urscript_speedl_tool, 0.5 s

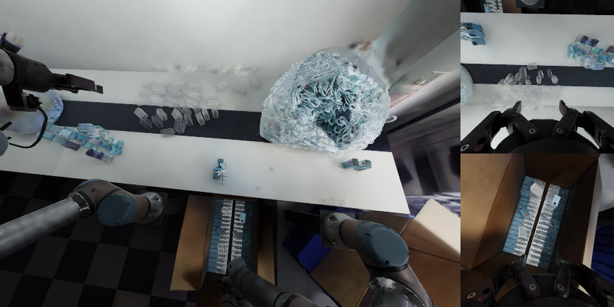R -40 970 -421, 6 99 9, 98 -7 18, 70. L -488 346 350, 6 88 48, -100 2 9, 88. Camera 1432, -5 95 32, 100 5 0

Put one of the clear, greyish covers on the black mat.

speedl(in_tool([0.046, -0.094, 0.223, 0.05, 0.05, 0.03]), a=5) # right
rq_move(50) # right
speedl(in_tool([0.000, 0.000, 0.000, 0.00, 0.00, 0.00]), a=5) # left
rq_move(0) # left
